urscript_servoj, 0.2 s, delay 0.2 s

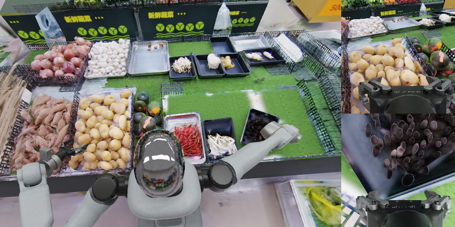R joints -158 -29 27 41 84 12 -37, 307 -808 -50, 12 -13 -98, 64 -75 18, 102. L joints 142 -53 -113 -121 -53 35 51, 297 474 285, 76 -29 -58, -35 -94 1, 102. Camera -145 -23 1237, 53 -3 -85, -7 -100 -1
servoj([-2.7548, -0.5109, 0.4798, 0.7091, 1.4596, 0.2111, -0.6427]) # right
rq_move(0) # right
servoj([2.4868, -0.9324, -1.9808, -2.1067, -0.9238, 0.6082, 0.8969]) # left
rq_move(0) # left

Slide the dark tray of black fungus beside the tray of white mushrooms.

servoj([-2.6728, -0.5262, 0.3648, 0.8276, 1.3043, 0.2918, -0.5161]) # right
